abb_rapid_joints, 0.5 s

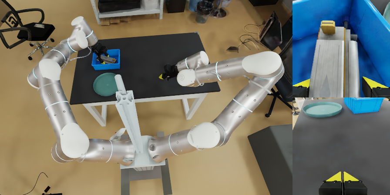R joints 7 -29 -2 132 -11 82 -62, 543 -197 48, 19 68 -71, 96 -26 1, 0. L joints 2 -61 11 50 18 13 115, 783 254 37, -16 -32 -93, -90 45 0, 64. Camera -173 -29 1036, 48 -3 -88, -9 -100 -2
T_ROB_R: MoveAbsJ [7.3,-29.4,-1.6,131.9,-11.4,81.9,-62.3], vmax, fine, tool0;
T_ROB_R: g_MoveTo 0.0;
T_ROB_L: MoveAbsJ [2.1,-60.8,11.1,49.9,18.1,13.2,114.6], vmax, fine, tool0;
T_ROB_L: g_MoveTo 63.6;

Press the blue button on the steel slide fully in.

T_ROB_L: MoveAbsJ [2.4,-61.1,11.1,50.1,18.2,13.7,114.7], vmax, fine, tool0;
T_ROB_L: g_MoveTo 28.2;
